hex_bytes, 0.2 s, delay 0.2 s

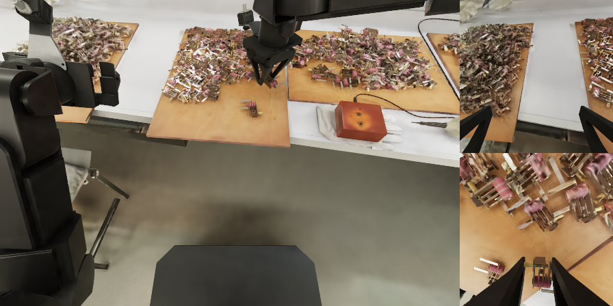R 83 322 385, -1 100 0, 83 1 55, 29. L -263 258 311, -8 54 84, 99 13 0, 99. Base. Camera 366, 0 87 50, 100 0 0

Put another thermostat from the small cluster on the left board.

7F97EF83E808801800C4F800800800800800800018800800800
